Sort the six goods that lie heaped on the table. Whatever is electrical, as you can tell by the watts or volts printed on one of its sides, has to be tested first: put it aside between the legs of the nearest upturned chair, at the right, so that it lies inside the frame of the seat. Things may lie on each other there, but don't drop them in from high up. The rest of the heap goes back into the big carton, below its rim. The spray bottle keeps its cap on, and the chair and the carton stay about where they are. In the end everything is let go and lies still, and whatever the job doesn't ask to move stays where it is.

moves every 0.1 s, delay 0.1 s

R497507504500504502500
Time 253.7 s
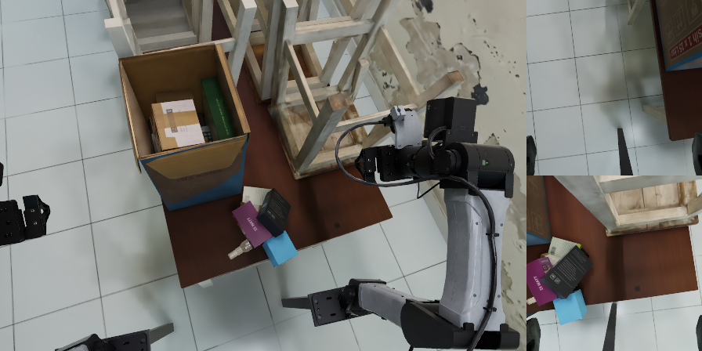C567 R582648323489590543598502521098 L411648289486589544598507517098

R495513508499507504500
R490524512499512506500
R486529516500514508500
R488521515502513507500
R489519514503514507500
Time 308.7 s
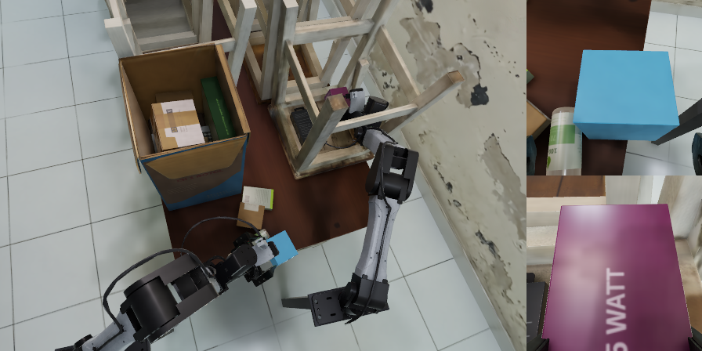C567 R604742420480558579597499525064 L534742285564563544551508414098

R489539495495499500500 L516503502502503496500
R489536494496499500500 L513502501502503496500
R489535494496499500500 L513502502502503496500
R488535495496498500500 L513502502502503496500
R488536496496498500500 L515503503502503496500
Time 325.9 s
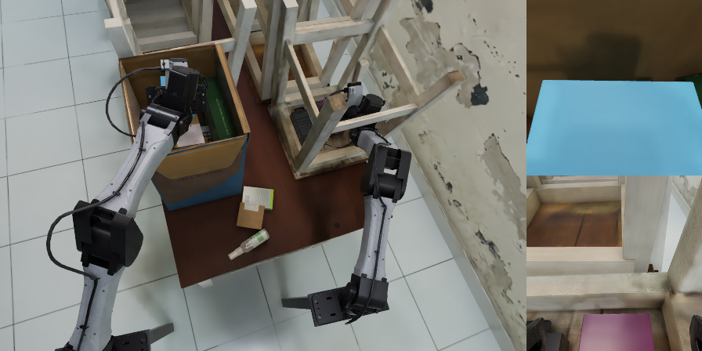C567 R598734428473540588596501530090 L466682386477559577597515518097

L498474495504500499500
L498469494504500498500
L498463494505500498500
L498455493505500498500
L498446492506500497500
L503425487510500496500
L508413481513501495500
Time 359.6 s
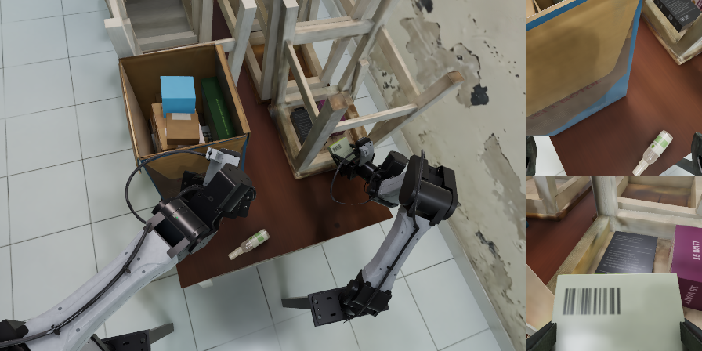C567 R595731372446536576582500557070 L501669314508575566597509477097

R496510532499508502500 L507512487502507497500
R495512533497510500500 L509513488502509496495
R493516536495513498500 L511514488503510495495
R488519542493514497500 L512522485502512496500
R491521529493511498500 L510511488502510496500
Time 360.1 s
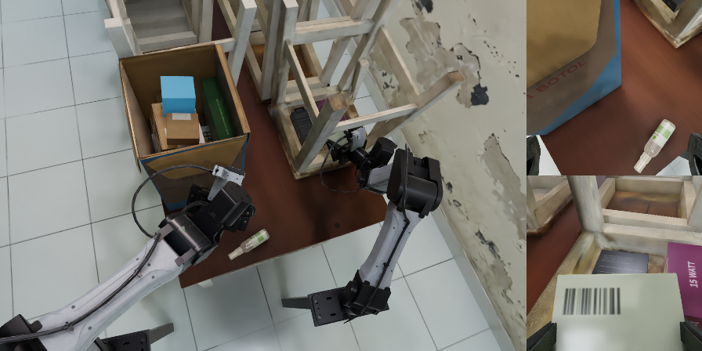C567 R591731384451536580585501552070 L503681310512576564595510470093

R493526525490512498500 L512510491503511495495
R495530523488513497500 L514514492503512494495
R493531528488514496500 L513524488502513496500
R489529527488512496500 L515529487501515496495
R488531525488511497500 L517531489501515496495
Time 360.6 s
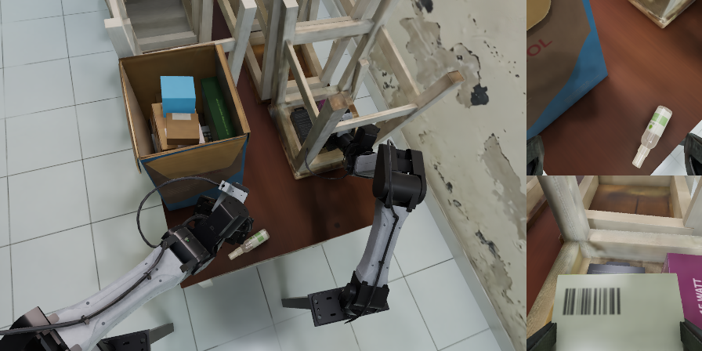C567 R582732397462543582591499542070 L506694305521576561590510457087

R493532522488511497500 L517535490500515497500
R497534519488511497500 L517540490499515498495
R499534515488509497500 L517540489499516498495
R498533514489508497500 L517538490500516497500
R499533511490506497500 L516537490500516497495
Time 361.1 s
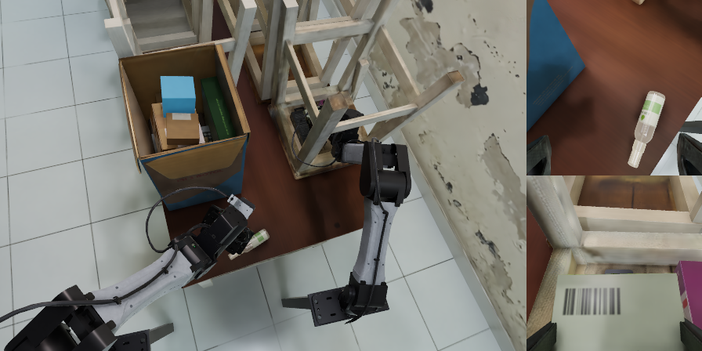C567 R576735406470551580593499536070 L510711302530578555581510442079

R500533509490505497500 L517537490500515497495
R501533506491504498500 L517536490500515497500
R502532505492504498500 L517537490500515497494
R502532504493503498500 L517537490500515497495
R501531504495503498500 L517537490500514497500
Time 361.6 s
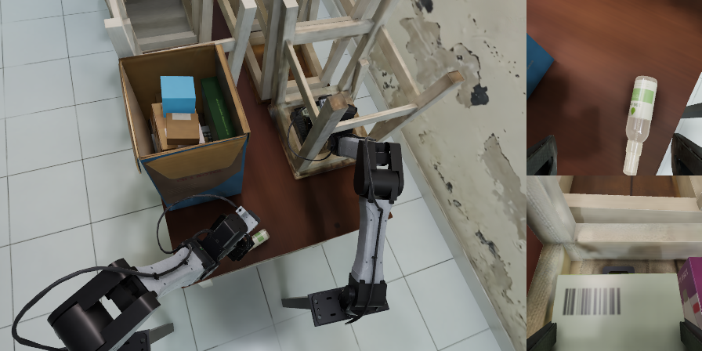C567 R575740410473557577594500533070 L515728299537579548571509430071

R501530504496502498500 L517537490500513497493
R501529503496502498500 L516535491500512497495
R501527503497502499500 L516529494500511497500
R502524503497502499500 L514513497500508496500
R502523503498502499500 L517506501501507495500
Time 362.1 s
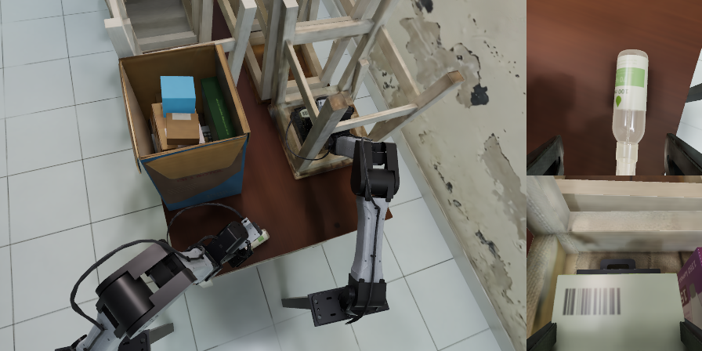C567 R575744411473560576594500533070 L517747295541582541561509421064

R502523502498502499500 L519503504502506494500
R501524502498502499500 L518507503501506495500
R501524502 L513509500500505497500
R501522502 L511505499499504497500
R502520502 L512502500500504497500
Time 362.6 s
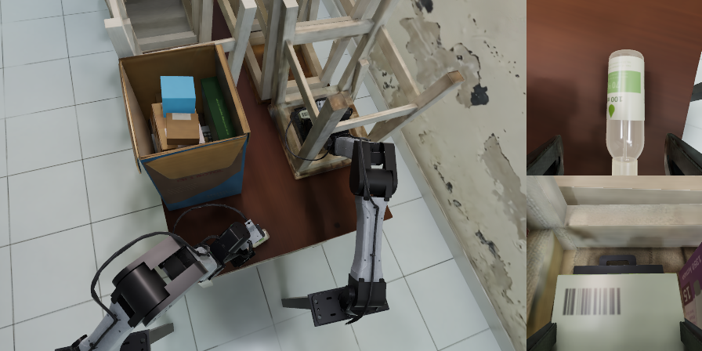C567 R575747411474561575594500533070 L520752296544581540557509419064

R502518502 L512501501500503496500
R502517502 L511503500499503497500
R502517502 L510504500499503497500
R502517502 L510504500499503497500
R502515501 L509501499499502497500
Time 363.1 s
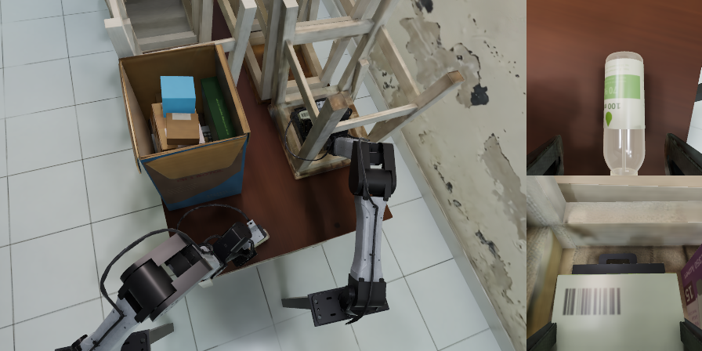C567 R575748412474561575595501533070 L522755296545580540556509418064

R501509500 L508498499499502497500
R501501502 L507496499499502497500
R500495504 L507495499499502497500
R500495503 L507496499499502497500
R500497502 L507496499499502497500
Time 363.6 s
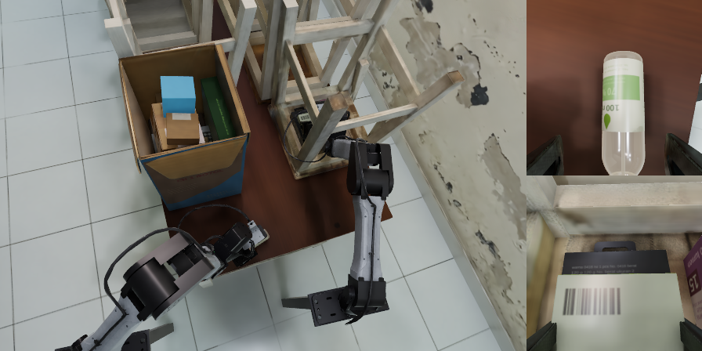C567 R575752411475562574595500531070 L522756296545580539556509418064

L506496499
L504497499
L502498499
L501498500
L501498501
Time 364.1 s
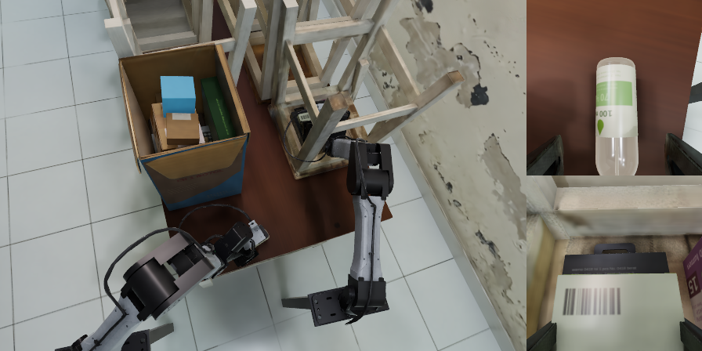C567 R575752412475562574595500531070 L523755296547580538555507417064

hold
hold
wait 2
R500499501501500500529 L504504502
R500499500501500500529 L508510504
R500499500500500500516 L511518505
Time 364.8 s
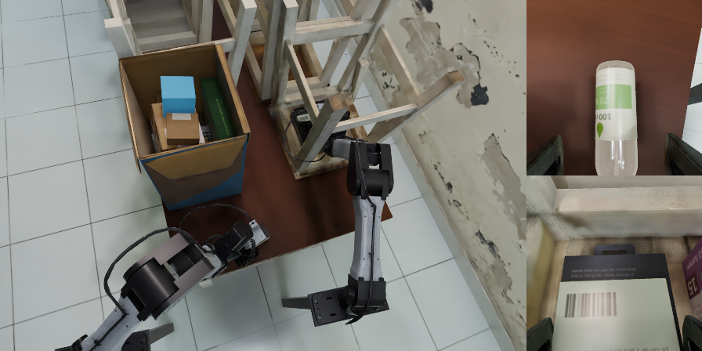C567 R575751412475561575595500531089 L525754297548579538555507416064

L508527503
R500502498 L504530502
R500502498 L502528502
R499495501502500501500 L502522503
R498487505505499502500 L502518503
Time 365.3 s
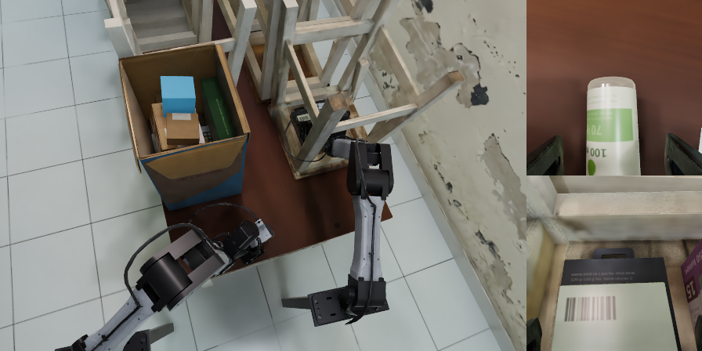C567 R575751412475561575595500531097 L529762299549579538554507416064

R496478509508499503500 L501515501
R495471511511499504500 L500514500
R493466513512498505500 L498511499
R492461514513497505500 L496510499
R492462512513497505500 L495508499
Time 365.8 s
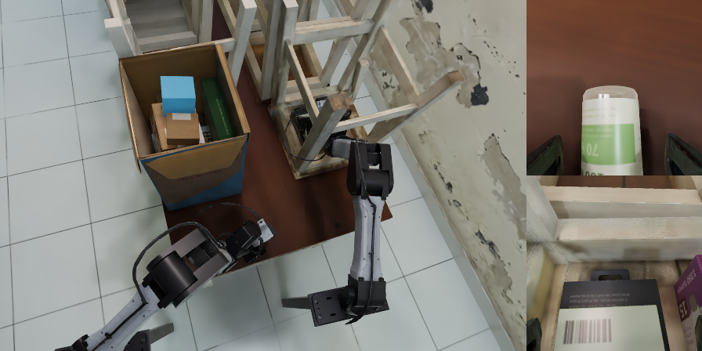C567 R575746415475554580595499530097 L531765300549578538553507416064

R492461512512497505500 L495508499
R493466509510497504500 L495508499499499502495
R493472506507497503500 L495508499499499502495
R494475505506497502500 L495508499499499502490
R494477504505497502500 L495506499500499501490
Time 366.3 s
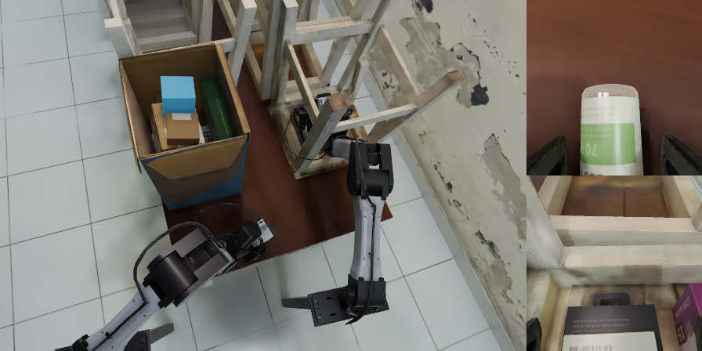C567 R574742418473547584595499531097 L531766300549579538553507416058

R494478504504497502500 L497503500500499501490
R494479503504497502500 L498501501500499501490
R496479503504498501500 L498500501500499500490
R497481503504499501500 L498500501500499500490
R498485502 L499500500500499501490
